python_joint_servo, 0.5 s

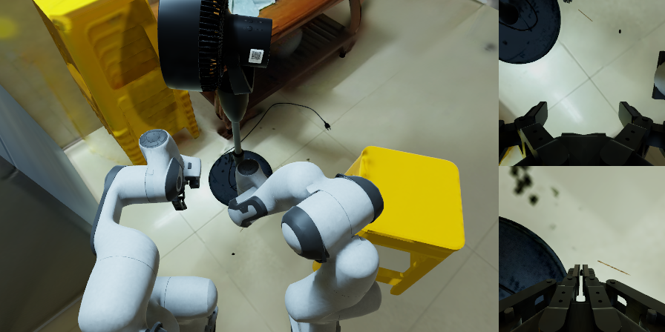R joints 7 9 23 -148 -7 156 91, 374 7 71, -2 0 -100, -98 18 2, 4. L joints 0 -41 1 -154 -1 113 44, 325 223 309, -1 -3 -100, -100 -4 1, 85. Camera -106 -16 1243, 50 2 -86, 0 -100 -2
right.servo_j([0.126, 0.161, 0.394, -2.591, -0.120, 2.719, 1.589])
right.gripper.move(0.004)
left.servo_j([0.004, -0.721, 0.019, -2.694, -0.016, 1.965, 0.775])
left.gripper.move(0.085)

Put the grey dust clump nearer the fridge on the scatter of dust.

right.servo_j([0.017, 0.109, 0.327, -2.636, -0.091, 2.734, 1.387])
right.gripper.move(0.000)
